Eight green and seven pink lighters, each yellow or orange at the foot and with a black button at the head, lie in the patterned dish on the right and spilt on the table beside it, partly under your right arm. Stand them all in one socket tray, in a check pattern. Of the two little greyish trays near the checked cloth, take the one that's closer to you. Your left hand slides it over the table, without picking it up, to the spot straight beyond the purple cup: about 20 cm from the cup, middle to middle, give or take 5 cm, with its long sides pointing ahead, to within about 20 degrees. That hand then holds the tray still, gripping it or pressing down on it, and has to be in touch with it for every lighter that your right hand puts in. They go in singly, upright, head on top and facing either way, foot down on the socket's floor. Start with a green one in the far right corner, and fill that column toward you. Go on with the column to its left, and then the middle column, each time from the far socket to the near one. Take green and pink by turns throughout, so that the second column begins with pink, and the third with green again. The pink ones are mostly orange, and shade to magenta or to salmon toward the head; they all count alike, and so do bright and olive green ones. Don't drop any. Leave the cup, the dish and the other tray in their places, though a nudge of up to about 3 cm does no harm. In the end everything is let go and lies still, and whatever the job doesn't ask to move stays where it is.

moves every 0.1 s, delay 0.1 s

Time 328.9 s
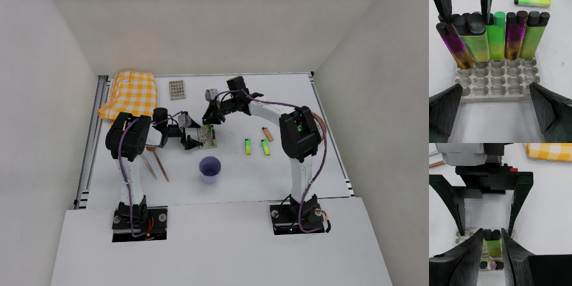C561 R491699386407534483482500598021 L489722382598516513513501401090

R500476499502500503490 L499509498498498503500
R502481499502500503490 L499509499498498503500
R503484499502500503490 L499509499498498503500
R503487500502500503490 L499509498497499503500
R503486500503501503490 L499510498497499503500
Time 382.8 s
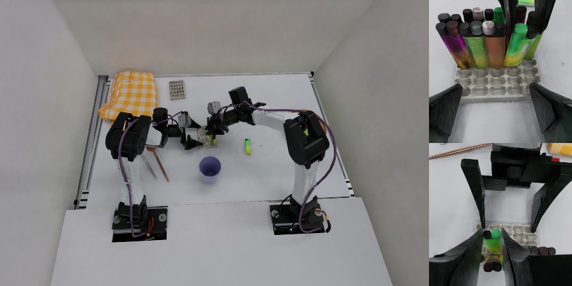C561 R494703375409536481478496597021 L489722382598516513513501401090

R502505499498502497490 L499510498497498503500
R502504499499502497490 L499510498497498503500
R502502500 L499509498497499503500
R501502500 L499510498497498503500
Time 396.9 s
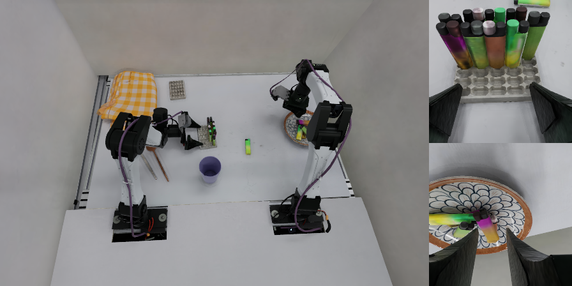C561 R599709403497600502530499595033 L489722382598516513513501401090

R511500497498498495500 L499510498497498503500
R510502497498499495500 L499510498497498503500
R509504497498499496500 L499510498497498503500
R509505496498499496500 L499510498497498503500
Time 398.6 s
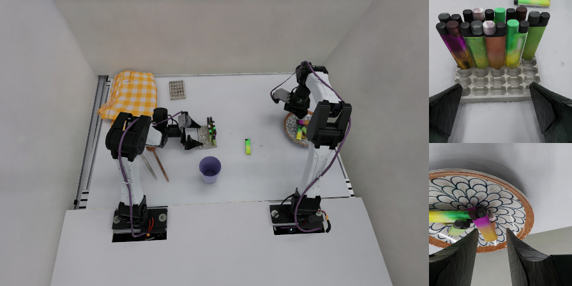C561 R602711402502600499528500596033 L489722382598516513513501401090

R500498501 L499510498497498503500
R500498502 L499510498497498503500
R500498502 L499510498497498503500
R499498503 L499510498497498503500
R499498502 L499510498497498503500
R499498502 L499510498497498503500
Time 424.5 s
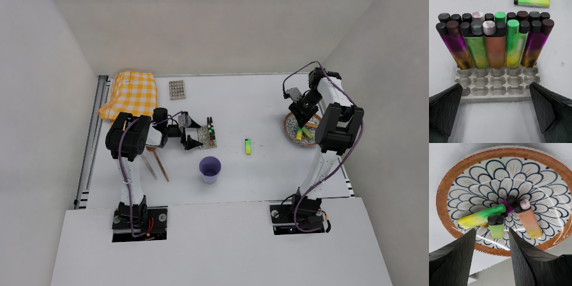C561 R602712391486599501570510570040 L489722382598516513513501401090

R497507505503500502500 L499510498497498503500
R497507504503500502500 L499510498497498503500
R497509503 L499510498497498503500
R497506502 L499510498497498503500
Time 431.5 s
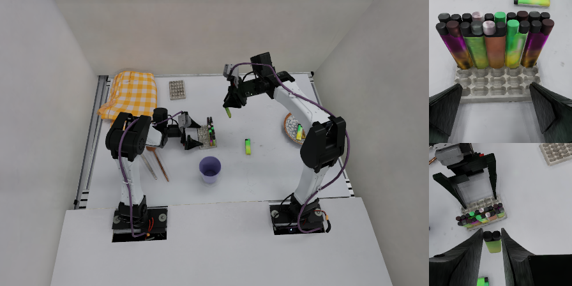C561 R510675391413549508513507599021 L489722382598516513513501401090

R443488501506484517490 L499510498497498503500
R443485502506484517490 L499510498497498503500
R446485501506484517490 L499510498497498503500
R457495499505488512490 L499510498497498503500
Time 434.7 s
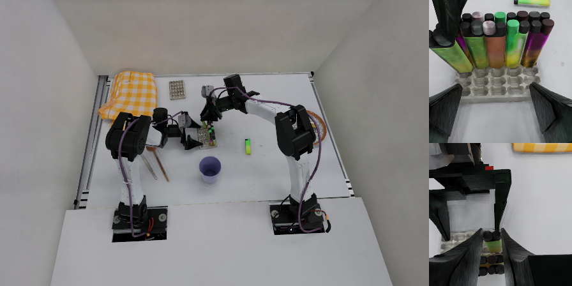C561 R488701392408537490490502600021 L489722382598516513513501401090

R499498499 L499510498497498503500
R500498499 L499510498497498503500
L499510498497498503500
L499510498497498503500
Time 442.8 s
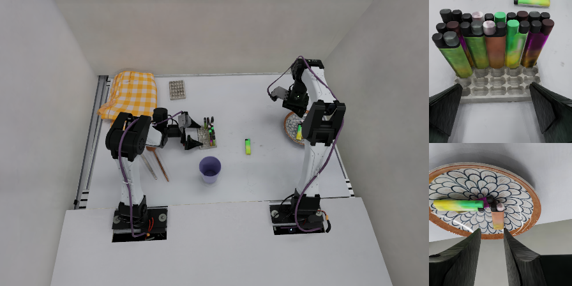C561 R600707401509599490533507594027 L489722382598516513513501401090

R514497497498498496500 L499510498497498503500
R511499498499499498500 L499510498497498503500
R510502498 L499510498497498503500
R509504498 L499510498497498503500
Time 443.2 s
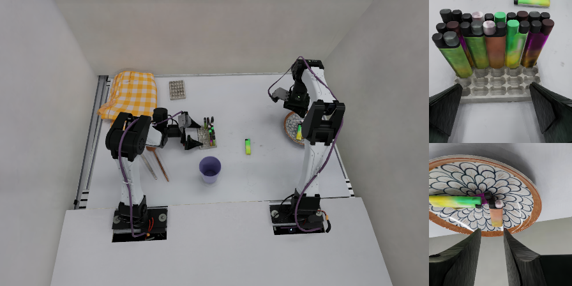C561 R602707400511599489533507594027 L489722382598516513513501401090

R509505498 L499510498497498503500
R508504499 L499510498497498503500
R508502500 L499509498497498503500
R508500499 L499509498497498503500
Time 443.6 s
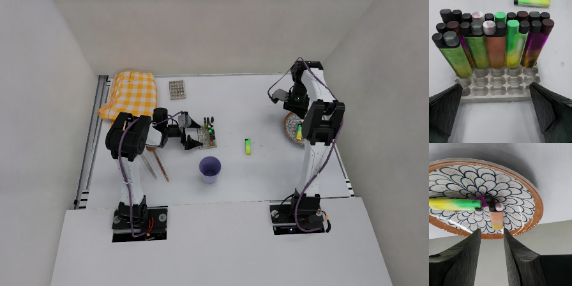C561 R602709400511599488533508594027 L489722382598516513513501401090

R508499499 L499510498497498503500
R508499498 L499510498497498503500
R508499498 L499510498497498503500
R508499498 L499510498497498503500
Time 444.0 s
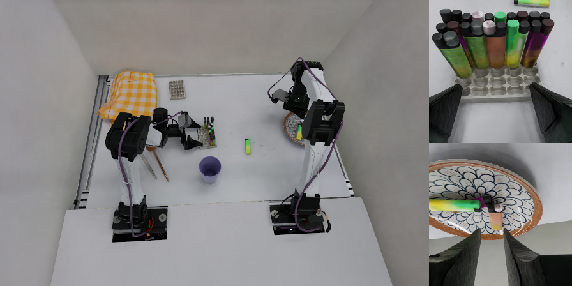C561 R603709400511599488533507594027 L489722382598516513513501401090

R506498499 L499510498497498503500
R503498500 L499510498497498503500
R500498500 L499510498497498503500
R499498500 L499510498497498503500
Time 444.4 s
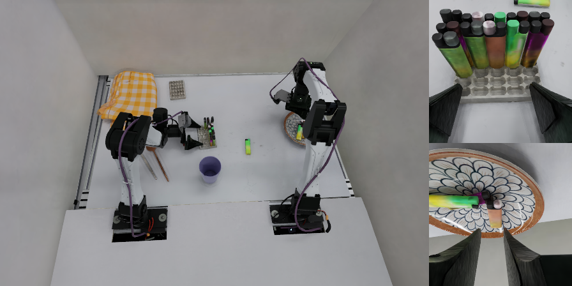C561 R605710400512599488533508594027 L489722382598516513513501401090

R499498500 L499510498497498503500
R499498500 L499510498497498503500
L499510498497498503500
L499510498497498503500
L499510498497498503500
L499510498497498503500
L499510498497498503500
L499510498497498503500
L499510498497498503500
L499510498497498503500
L499510498497498503500
L499510498497498503500
L499510498497498503500
L499510498497498503500
L499510498497498503500
R499508500500499499505 L499510498497498503500
R498516499500499499505 L499510498497498503500
R498518500 L499510498497498503500
R498517502 L499510498497498503500
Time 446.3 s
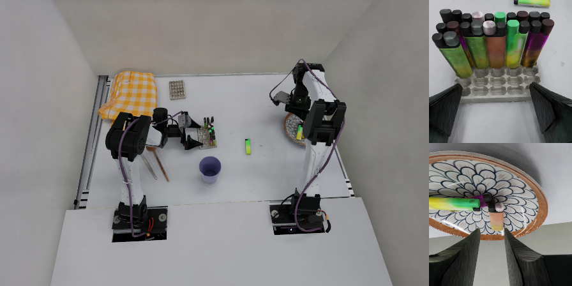C561 R605712399512598486532510594029 L489722382598516513513501401090

R499513507504499498500 L499509498497498503500
R499513506503499498500 L499510498497498503500
R499510505503500498500 L499510498497498503500
R499508505503500499500 L499510498497498503500
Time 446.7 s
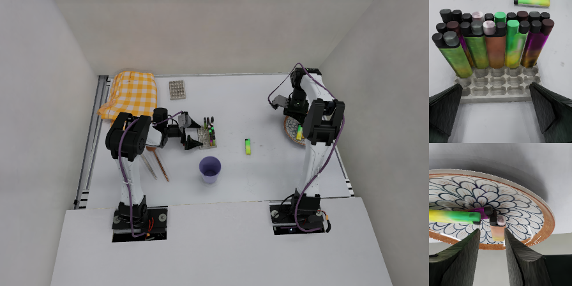C561 R605717398513598485532510594029 L489722382598516513513501401090

R499510504 L499510498497498503500
R499511503 L499510498497498503500
R499508503 L499510498497498503500
R499508503 L499510498497498503500
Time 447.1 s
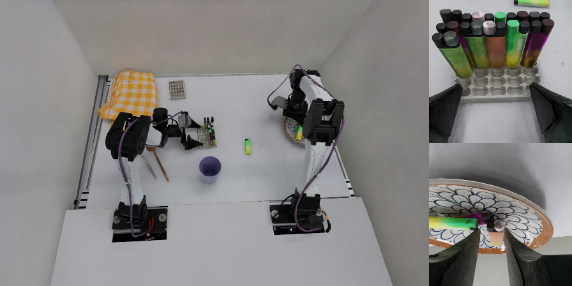C561 R605719399513598486532509594029 L489722382598516513513501401090

R499508502 L499510498497498503500
R499508502 L499510498497498503500
R499507501 L499510498497498503500
R499505502 L499510498497498503500
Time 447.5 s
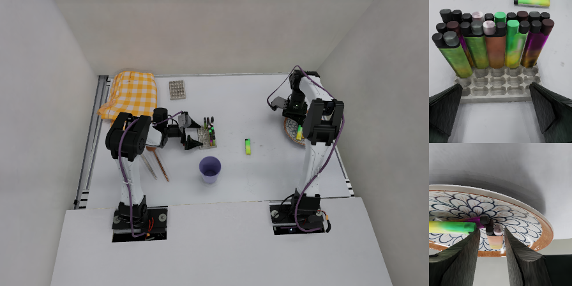C561 R605720399513598487532508594029 L489722382598516513513501401090

R499504501 L499510498497498503500
R499504501 L499510498497498503500
R499505501 L499510498497498503500
R499504500 L499510498497498503500
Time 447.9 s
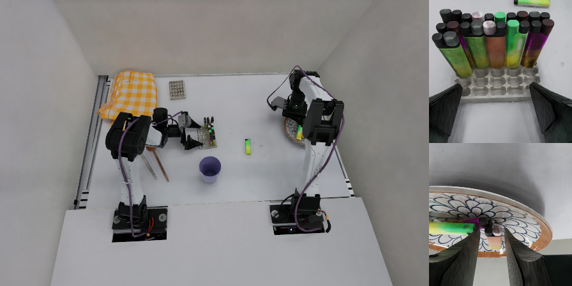C561 R605720399513598487532508594029 L489722382598516513513501401090

R499503500 L499510498497498503500
L499510498497498503500
L499510498497498503500
L499510498497498503500
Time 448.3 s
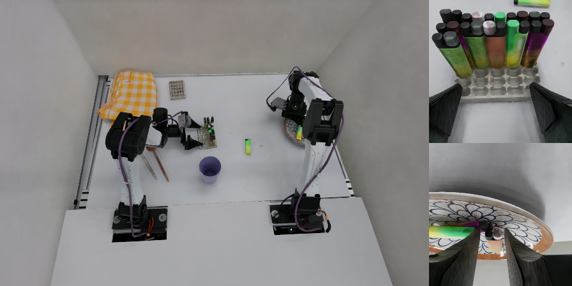C561 R604721399513598488532508594029 L489722382598516513513501401090

L499510498497498503500
L499510498497498503500
R500500500500500500479 L499510498497498503500
R500500500500500500479 L499510498497498503500
R500500501500500500483 L499510498497498503500
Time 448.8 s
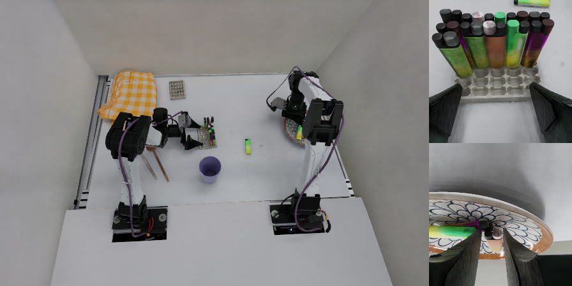C561 R605721399514598488532507594024 L489722382598516513513501401090

R500500501501500500487 L499509498497498503500
R500500501500500500487 L499510498497498503500
R500499501501500500487 L499510498497498503500
R500495501 L499510498497498503500
R500490501 L499510498497498503500
R500476501 L499510498497498503500
R500463501 L499510498497498503500
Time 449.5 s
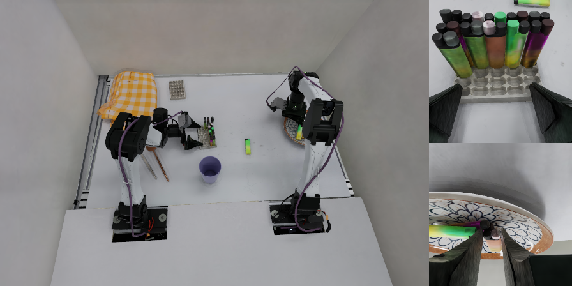C561 R605721399514598487532508594022 L489722382598516513513501401090

R500453501 L499510498497498503500
R499450498 L499510498497498503500
R499464493 L499510498497498503500
R499477490496499501490 L499510498497498503500
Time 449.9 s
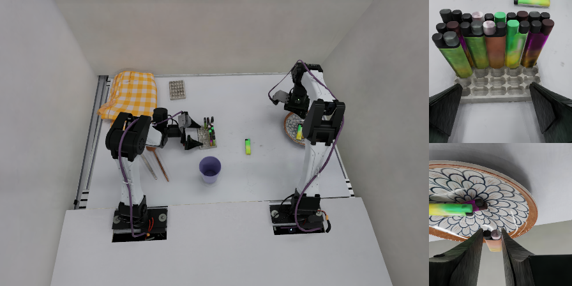C561 R605711402514599491532504595022 L489722382598516513513501401090

R499487490496500501490 L499510498497498503500
R499490493 L499509498497498503500
R499491496 L499510498497498503500
R499492497 L499510498497498503500
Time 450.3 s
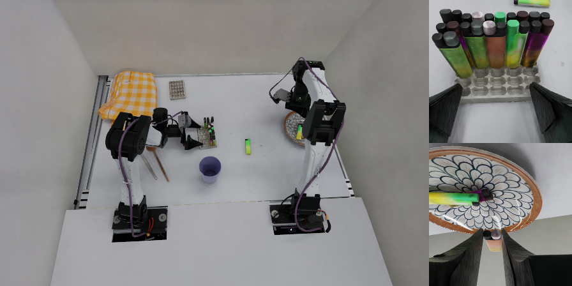C561 R605708400514598488532507594022 L489722382598516513513501401090

R500494498 L499510498497498503500
R500495499 L499510498497498503500
R499497500 L499510498497498503500
R500499500 L499510498497498503500
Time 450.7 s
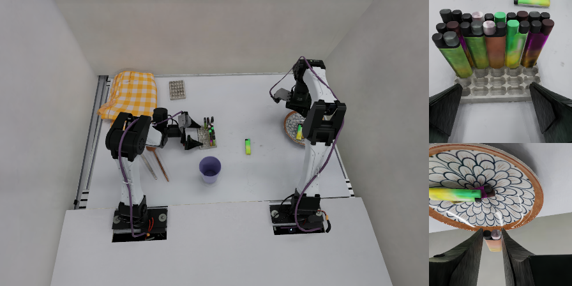C561 R605706400514598488532507594022 L489722382598516513513501401090

L499510498497498503500
L499510498497498503500
L499510498497498503500
R483488499505500506490 L499510498497498503500
R465476497510500512490 L499509498497498503500
R449463496514499517490 L499509498497498503500
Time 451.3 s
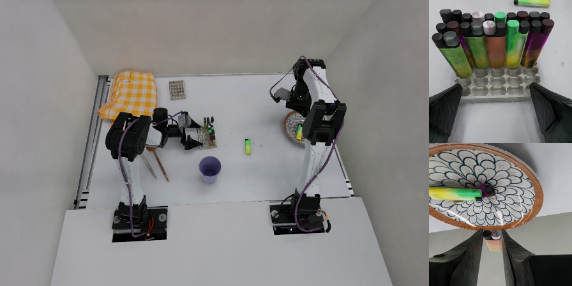C561 R604705399512599488532507594022 L489722382598516513513501401090

R438455497517499521490 L499510498497498503500
R435456499517499523490 L498510498497498503500
R436464498514499525490 L499510498497498503500
R440476497510499524490 L499510498497498503500
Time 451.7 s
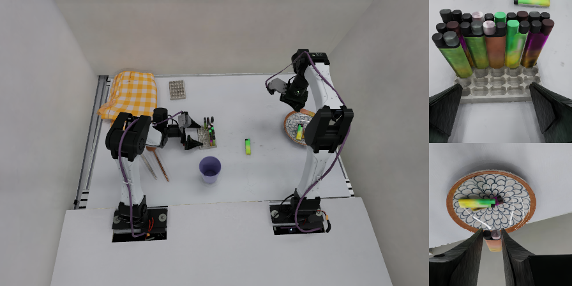C561 R588690397495600504529497596022 L489722382598516513513501401090

R444483498508499523490 L499510498497498503500
R448487499507498521490 L499510498497498503500
R448488500507498521490 L499510498497498503500
R447488501507497521490 L499510498497498503500
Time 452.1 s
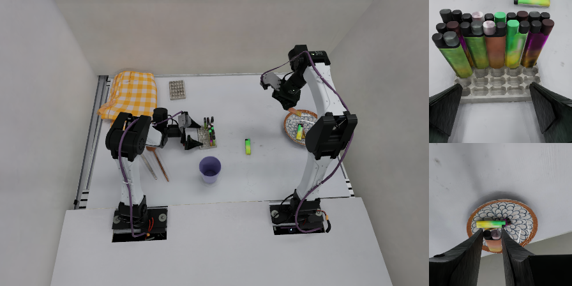C561 R573683394476596510527497596022 L489722382598516513513501401090

R448488501507497520490 L499510498497498503500
R446489502507496520490 L499510498497498503500
R445490502507496521490 L499510498497498503500
R447492503506495521490 L499510498497498503500
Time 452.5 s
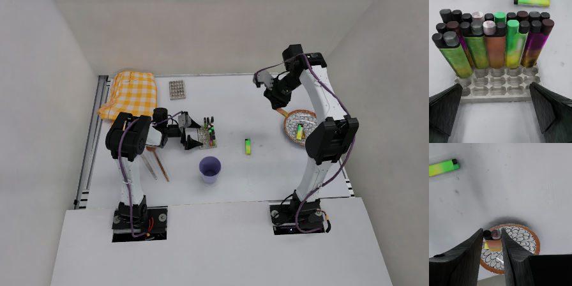C561 R560680392460591513524497597022 L489722382598516513513501401090

R445491503506495521490 L499510498497498503500
R444490503506494522490 L499510498497498503500
R446490503505494521490 L499510498497498503500
R445488502505493522490 L499510498497498503500
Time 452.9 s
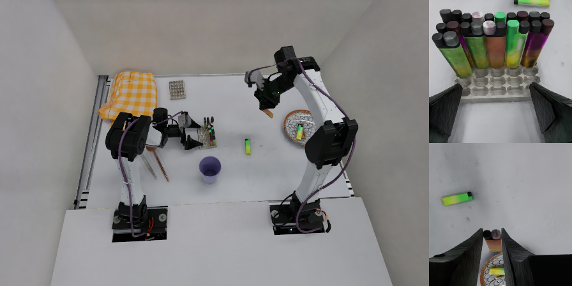C561 R546678390446583513520498598022 L489722382598516513513501401090

R445487503505492522490 L499510498497498503500
R447488501504492521490 L499510498497498503500
R445488500504491522490 L499510498497498503500
R444488500503490522490 L499510498497498503500
